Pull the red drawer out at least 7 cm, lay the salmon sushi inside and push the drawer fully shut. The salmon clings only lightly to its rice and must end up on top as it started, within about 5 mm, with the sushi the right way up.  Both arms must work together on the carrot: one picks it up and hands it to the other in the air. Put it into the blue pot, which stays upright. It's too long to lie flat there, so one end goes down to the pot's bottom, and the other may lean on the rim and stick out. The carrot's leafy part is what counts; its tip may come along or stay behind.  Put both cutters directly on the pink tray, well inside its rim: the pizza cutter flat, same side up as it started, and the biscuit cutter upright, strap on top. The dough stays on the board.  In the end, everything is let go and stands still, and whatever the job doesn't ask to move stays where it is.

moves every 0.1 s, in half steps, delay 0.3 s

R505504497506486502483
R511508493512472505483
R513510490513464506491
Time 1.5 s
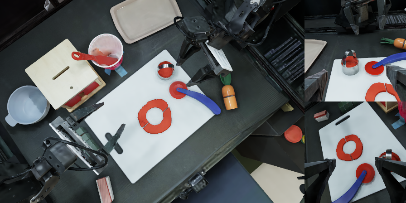C582 R522641286440565454530465411063 L479626259570514570570505429063

R513510490513464503500
R513510488512466502500
R513510488510468501500
R511506483508468499500
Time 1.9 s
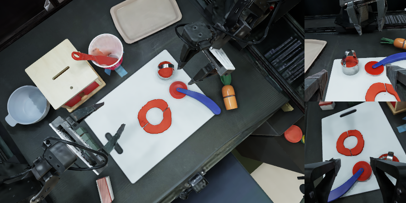C582 R523643286445567450546474415046 L479626259570515570570505429063

R510502482507470501500
R510500479507470501500
R508496478509468502500
R507498480510468503500
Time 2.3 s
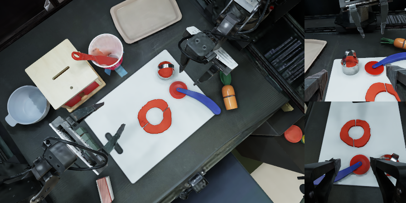C582 R526646285457572446568487428046 L479626259570515570570505429063

R507500482510466503500
R508498481512466505500
R507498482512466505500
R507498482512464507500
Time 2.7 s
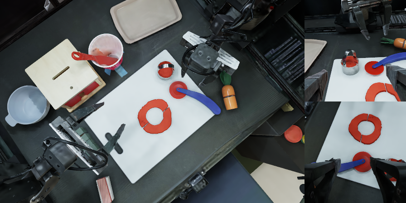C582 R529648284468577445583494444046 L479626259570515570570505429063

R505500481512462507500
R505500481513462506500
R507500482513464506500
R509500484515462507500
